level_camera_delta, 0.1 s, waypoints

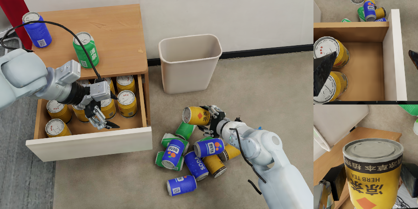R 156 899 484, -47 59 66, -18 67 -72, 65. L -115 727 400, 60 79 9, 14 1 -99, 95. Camera 1193, 0 86 51, 100 0 0

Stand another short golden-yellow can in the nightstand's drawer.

R480470490512500509459 L530500500496488488501
